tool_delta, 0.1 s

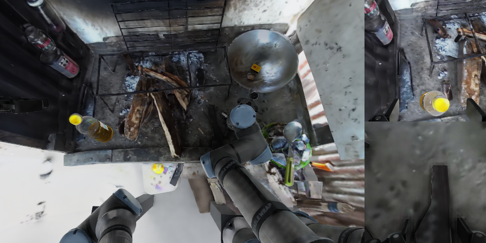R 224 798 234, 16 97 20, 79 -1 -61, 64. L -417 403 186, 4 88 47, 100 0 -10, 88. Camera 813, -3 95 30, 100 3 0

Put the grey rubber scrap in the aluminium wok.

R500500500500500500496 L500500500
